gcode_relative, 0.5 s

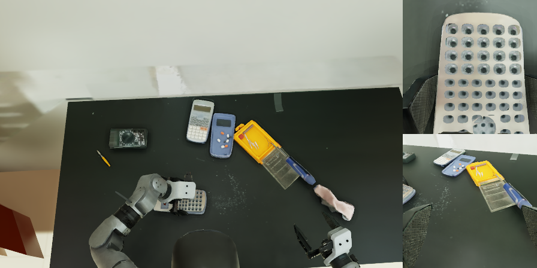R 162 -279 167, 88 38 -27, 37 -92 -9, 82. L 261 42 14, -6 -56 -83, -100 9 1, 76. Camera 12 22 1060, 41 -3 -91, -3 -100 2

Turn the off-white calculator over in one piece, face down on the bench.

T2 G91 G1 X-4.1 Y-4.6 Z33.9 A0.2 B-0.4 C-2.1 S34.6
